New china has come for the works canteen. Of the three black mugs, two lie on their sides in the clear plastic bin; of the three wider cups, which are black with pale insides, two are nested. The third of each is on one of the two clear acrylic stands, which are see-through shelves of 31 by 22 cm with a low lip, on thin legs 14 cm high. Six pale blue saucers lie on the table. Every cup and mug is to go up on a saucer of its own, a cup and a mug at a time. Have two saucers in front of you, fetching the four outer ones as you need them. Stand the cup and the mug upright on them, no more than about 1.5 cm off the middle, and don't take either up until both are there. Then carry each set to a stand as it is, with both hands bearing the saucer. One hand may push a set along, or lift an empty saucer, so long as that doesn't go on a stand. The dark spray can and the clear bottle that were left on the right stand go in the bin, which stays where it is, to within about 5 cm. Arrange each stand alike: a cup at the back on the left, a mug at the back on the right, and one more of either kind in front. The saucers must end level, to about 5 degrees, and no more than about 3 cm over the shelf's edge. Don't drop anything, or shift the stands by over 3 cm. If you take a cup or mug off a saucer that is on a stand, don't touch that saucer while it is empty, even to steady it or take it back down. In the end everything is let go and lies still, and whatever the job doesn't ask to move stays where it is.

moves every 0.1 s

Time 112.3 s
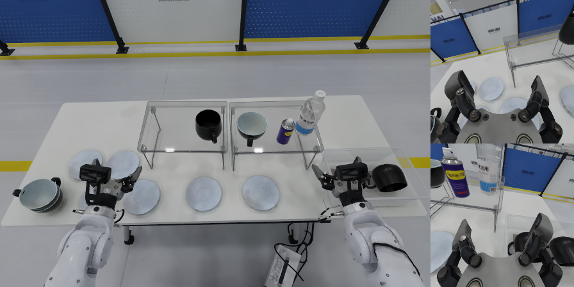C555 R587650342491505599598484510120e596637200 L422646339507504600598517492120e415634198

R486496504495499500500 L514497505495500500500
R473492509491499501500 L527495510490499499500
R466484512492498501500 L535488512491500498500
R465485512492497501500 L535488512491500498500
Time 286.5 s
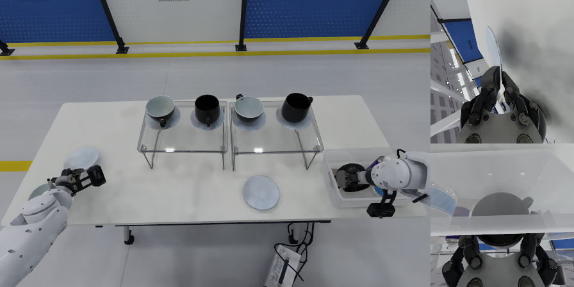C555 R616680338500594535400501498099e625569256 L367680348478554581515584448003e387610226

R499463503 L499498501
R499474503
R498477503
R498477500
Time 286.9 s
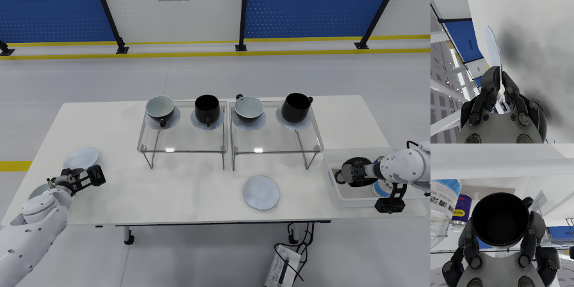C555 R615670338500594535400501498099e628565252 L367679348478553582515585449003e387610226

R499476503
R499481503
R499485502
R499487501
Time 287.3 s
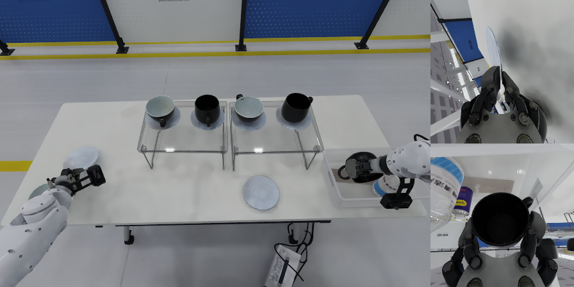C555 R615663338500593536400501498099e629562249 L367679348478553582515585449003e387610226

R499489501
R499491501
R499491502e499492500
R499491502e498491500
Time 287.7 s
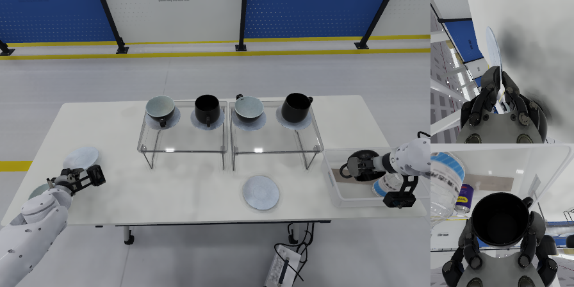C555 R615660338500593536400501498099e629561248 L366679348478553582515585449003e387610226

R499490502
R499493501
R499496501
hold
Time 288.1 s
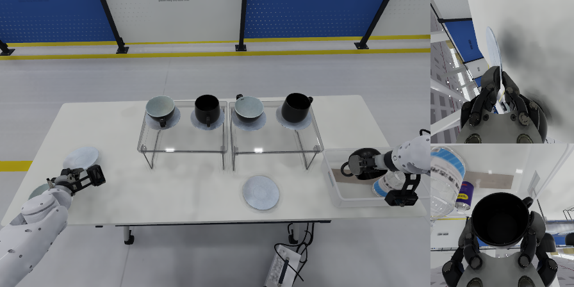C555 R615658338500593536400501498099e629559247 L366679348478553582515585449003e387610226

hold
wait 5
R493498498502507504490 L510500495500501500498
R487497495504514509490 L520501490500503500498
R482496494504515511490 L527503486500504499498
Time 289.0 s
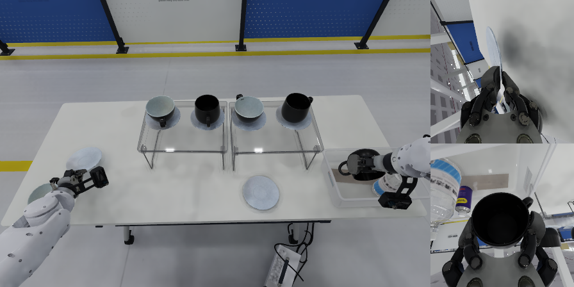C555 R612657337498592539401493511099e631561244 L371679346480553582514585449003e386609224

R482495495504515511490 L527503485500504499498
R482494496505515511490 L527502485500504500498
R483495495504515510490 L527502485499504500498
R482497493504515510490 L527502485499504500498
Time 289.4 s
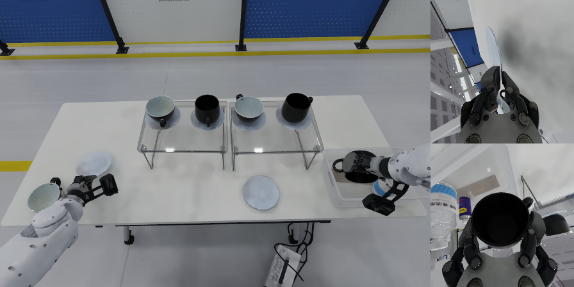C555 R606655335494589546408477533099e634564238 L382679341484553584511585449003e384607220

R482496494504515511490 L527502484500504500498
R482497493504515511490 L528503484499504500498
R483496494504515510490 L528504484499504500498
R482496493504515510490 L528502485499505500498
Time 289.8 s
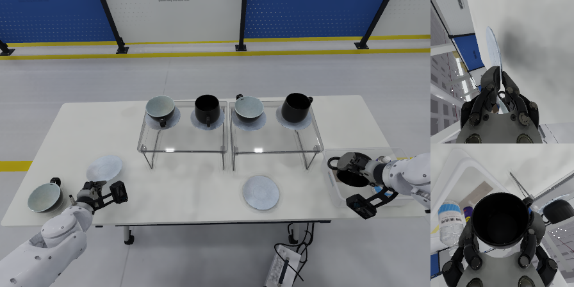C555 R600653332492585552423461551099e636568233 L393679335488552584509585448003e383606216

R482496494504515511490 L528503484499505500498
R482497493504515511490 L527503484500504500498
R483496493504515510490 L528503484499504500498
R483496493503515510490 L528503484499504500498
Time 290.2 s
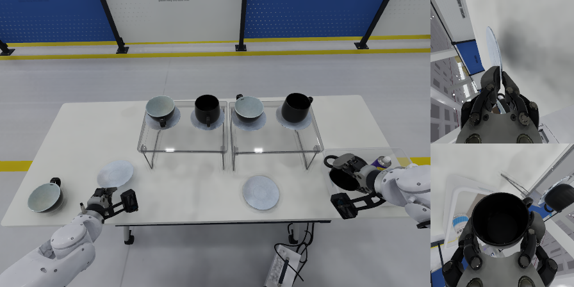C555 R593652329492581559444448565099e637570230 L404679330493553585506585448003e383605214

R482496494504515510490 L528502484499504500498
R482497494504514511490 L528503484499504500498
R482498493503514512490 L528503486500504501498
R483499494502514513490 L529503487500504500498
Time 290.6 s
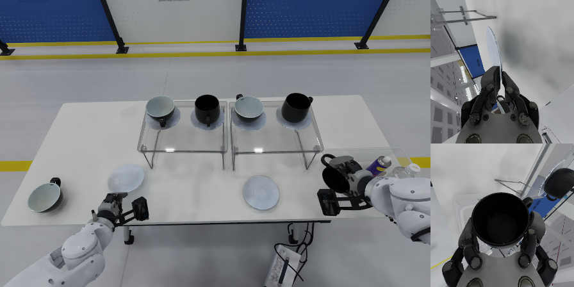C555 R587650327493576564470437572099e637571230 L414679325497552585503585448003e383606213

R481500495501513513490 L531503486499505499498
R480502497500512514490 L530502488499504500498
R479503498500510515490 L530503489499504500498
R481504499500509516490e499507504 L531503490499504500498
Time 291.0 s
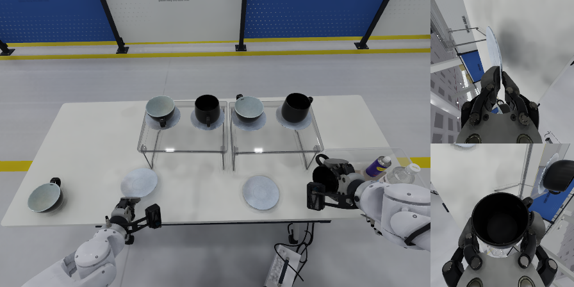C555 R579651326488574566497433574099e636572233 L426680322502553585500585447003e384608213

R481506499499509516490e499508504 L530502491500504500498
R481507501497508518490 L532500492500504499498
R480508502497506518490 L531501492499504500498
R483509504498505518490 L532501494500504500498e510514498
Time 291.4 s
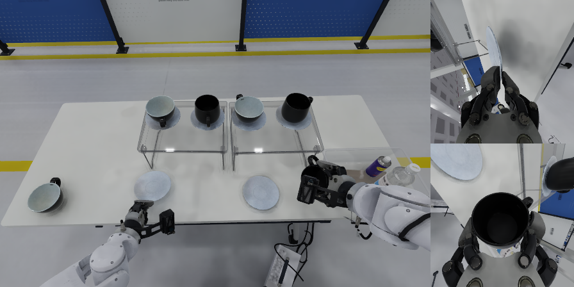C555 R570654326475572565522439576099e636574235 L438680319506553585497585447003e387612213

R483511504497503518490 L531501495500504499498e511515498
R485511504496503518490 L531501495500504499498
R485510505497503518490 L530501495500504500498
R484511505497503518490 L532501495499504500498
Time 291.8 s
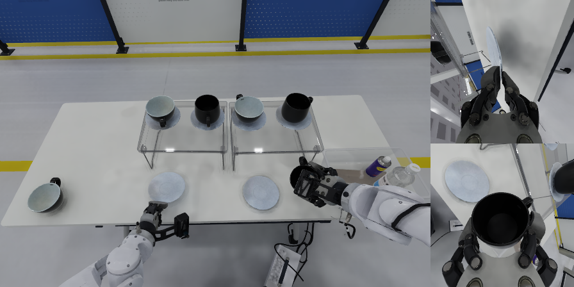C555 R563657327458566562540452578099e635576238 L450681318511553584494585447003e392618213

R484512505496503518490 L531500495500504500498
R484512505496503519490 L531499496500504500498
R485511505497503519490 L531501495500504500498
R485512505497503518490 L532500496500504499498
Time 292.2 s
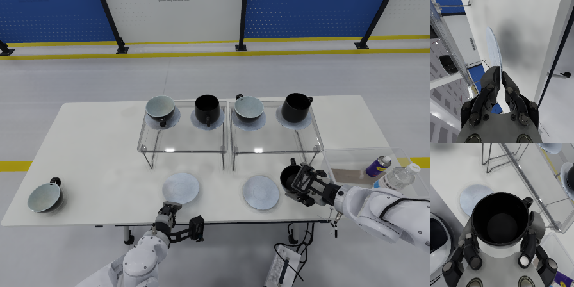C555 R555661329443556561554470578099e632579243 L462680317515553584492585448003e396623215

R485512505496503518490 L531502495499504500498
R484512504496503518490e493519509 L530501495500504500498
R484512504496503518490e492522509 L531501495500504500498
R483512504496503519490 L528508495500504500498
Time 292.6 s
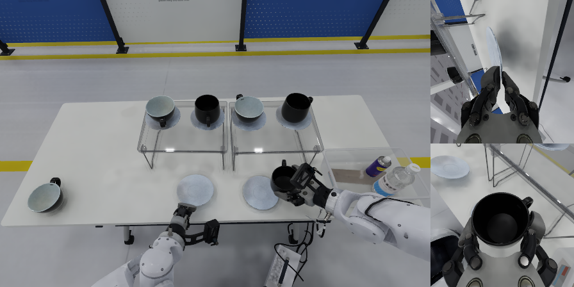C555 R548665331432542560563491577099e629586247 L474681316520553583489585448003e402627217

R485511505497503518490 L524512496500503500498
R492509503498502510490 L514510497
R498505501499501503490 L508511498
L503514499
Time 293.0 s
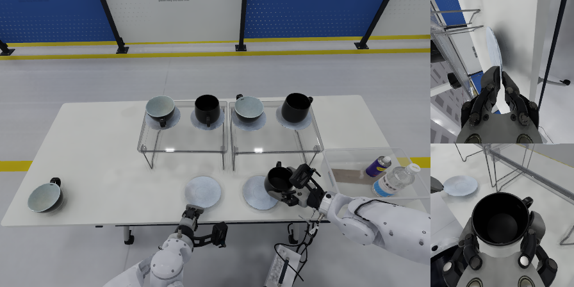C555 R545668332429535561565500576099e626590250 L479686316521553582488585449003e405630218

L503513498
L502510498
L502510498
L501512497
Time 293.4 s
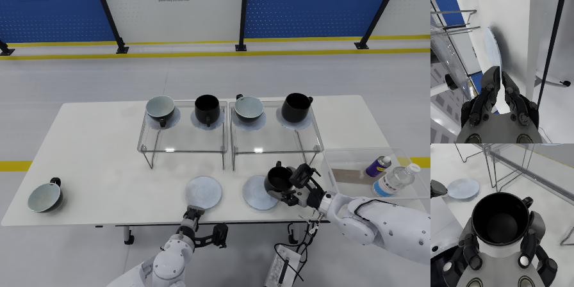C555 R545668332429535561565501576099e626590250 L479688316521552583489585449003e407631218

L501512496
L501510495
L501505493499501501519
L500501492499501500519
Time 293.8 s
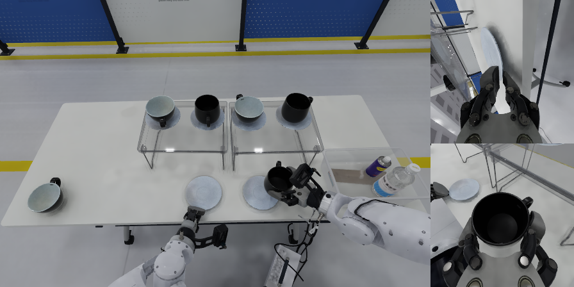C555 R545668332429535561565501576099e626591250 L479690316521552583488585449013e407631218

L500500493499501500514
L500501495
L500502496
L500503496
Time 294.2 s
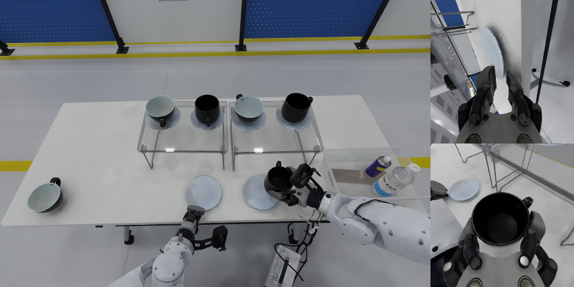C555 R545668332429535561565501576099e626591250 L479690315522552583488585449021e406630218

L501503497
L501503497
L500502498
L500502498
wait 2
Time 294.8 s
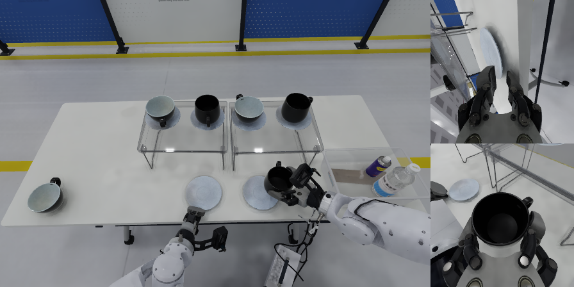C555 R545668332429535561565501576099e626591250 L479690314522553582488585449021e406630218

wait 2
R492504501 L498495492
R483508503500500501490 L495490484
R479511503 L492482480500500499500
R482513504500500502490 L488475480499499498500
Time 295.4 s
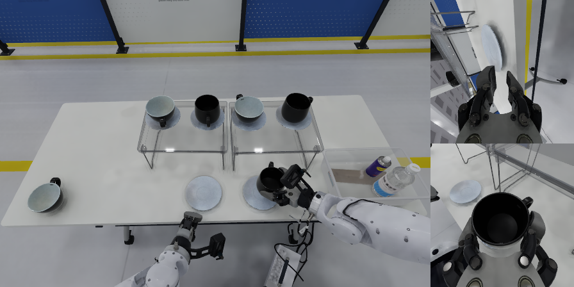C555 R538671333428534561565502576099e623594253 L476685307522553582488585448021e401627214

R489510503 L490479487
R492514502 L485487495499497496507
R491519502 L476494500498494494506
R494521501 L471495502498494493508
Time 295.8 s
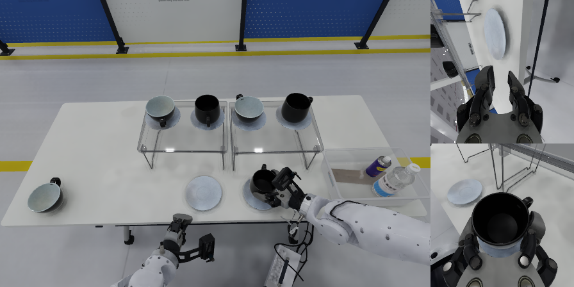C555 R533677333427533561565503576099e618598256 L469681305521554582497584445028e395622210

R499519500 L472495502498494492505
R502511500 L470496503498494493508
R501505499 L471496503498494493505
R501501500500500500522 L470496503498494493507
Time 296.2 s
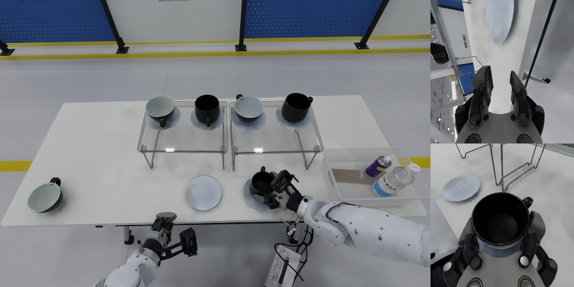C555 R534680334428533561565503576100e616601257 L457680305520554581512581443036e389614207

R500501499500500500522 L471496503498494493505
R500501499499500500519 L468495503498493493512
R500502499 L465495503498492492510
R500502499 L463495503498492491506
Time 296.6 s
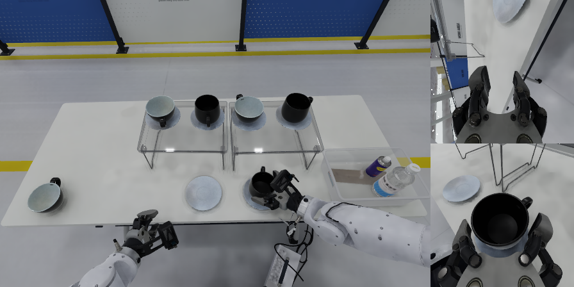C555 R534680334428533561565503576119e616601257 L444679305518555582528577442049e383606206

L475497503498495495500
L474497503498495495509
L469496502498494492509
L462496504498492492505e490476497
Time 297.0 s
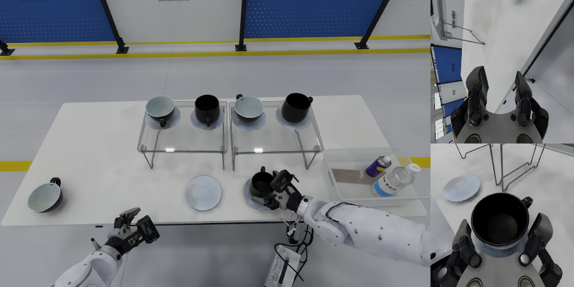C555 R534681334428533561565503576119e616601257 L432678306517556581541571443058e379597205

L475498503498495495500e495486497
L474497503498495495509
L468496502498493492509
L461495504498492492506
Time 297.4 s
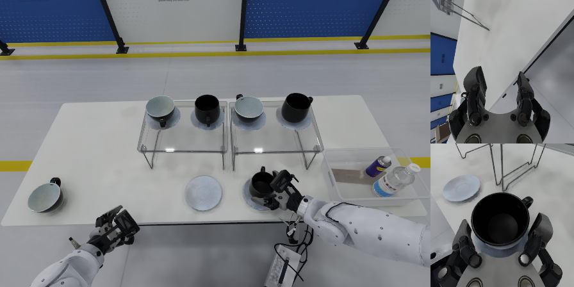C555 R534681334428533561565503576119e616601257 L420677306516557581554563445066e376589206

L475498502498495495500
L475497503498495495509
L469496502497494492509
L461495504498493493505
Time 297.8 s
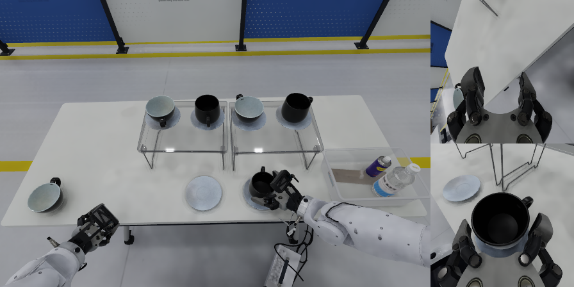C555 R534681334428533561565503576119e616601257 L408675307515558580565555448075e374580209

L474498503499495496500
L475498502498495495509
L469496502497493492509
L461496504497493492506
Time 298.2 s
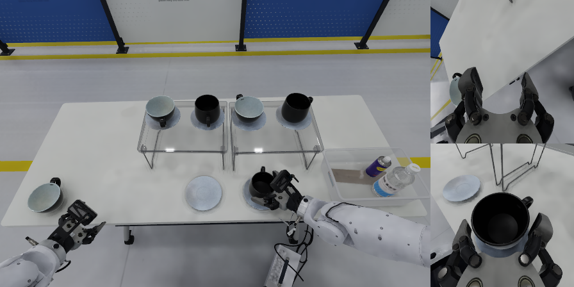C555 R534681334428533561565503576119e616601257 L398674307514559580574547452083e374572214

L475499501498496495500
L474499501498495496509
L470498501497493492509
L461496504497492492505
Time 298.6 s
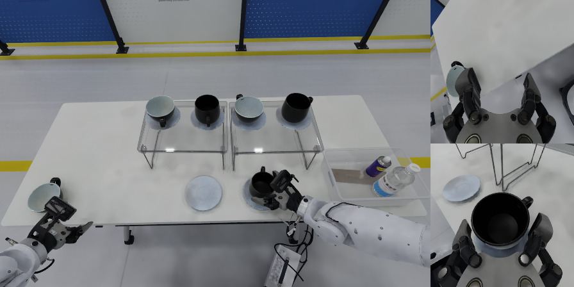C555 R534681334428533561565503576119e616601257 L385674307514561578584535458092e374567217

L474497503499495495500
L474496503499495495509
L469496502497493492509
L460495504498492493506
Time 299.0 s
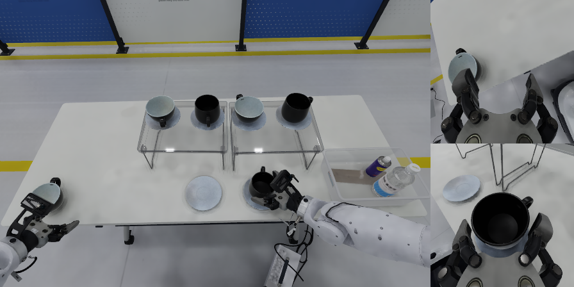C555 R534681334428533561565503576119e616601257 L373673307514562577590524464101e374566218

L474496504499495496500
L474496504499495495509
L469495505498493491509
L461494505498492492506
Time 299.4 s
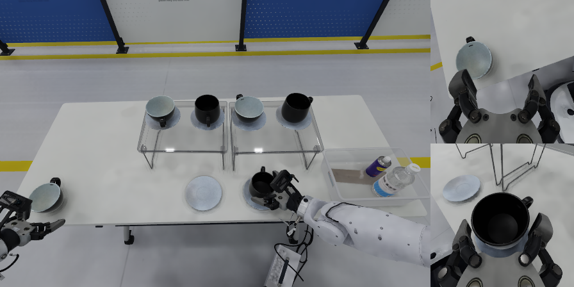C555 R534681334428533561565503576119e616601257 L362672307514564575595513471110e374569216

L473494505499494495500
L478495505500495496509
L481496504500496495509
L480496504500495497505
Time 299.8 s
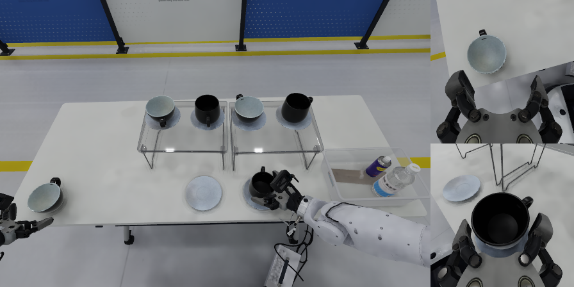C555 R534681334428533561565503576119e616601257 L354672307514565575597506477118e374575213

L484495504500496497500
L488496503500498497500
L489497503500498498500
L491497504500498498500
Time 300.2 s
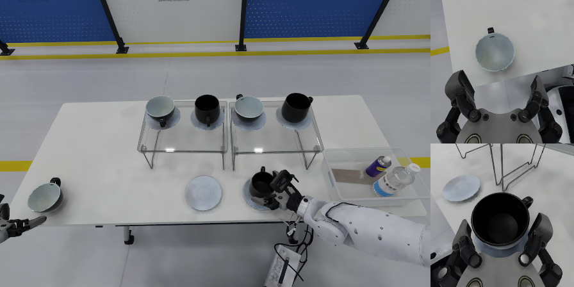C555 R534681334428533561565503576119e616601257 L348671308514565575598501481119e374579211

L492497504500498498500
L492497503
L492497503501498499500
L495498502
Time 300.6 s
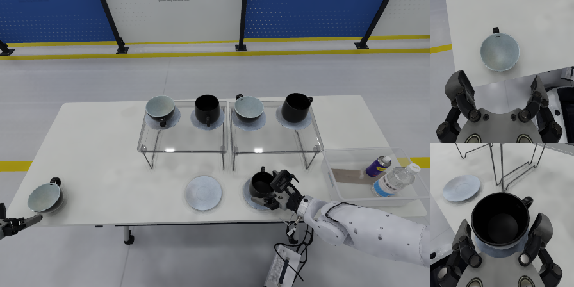C555 R534681334428533561565503576119e616601257 L345671308513565575599499483119e375582210

L498498502
L500498502
L500498502
L500498501
L500498501
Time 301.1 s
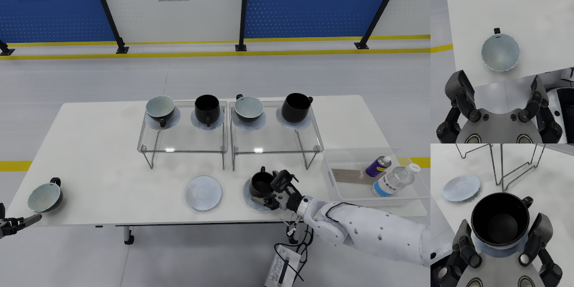C555 R534681334428533561565503576119e616600257 L345670308513565575599499483119e375583210

hold
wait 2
R507495494 L501506507
R514491487 L502512513
R518488483 L503513519
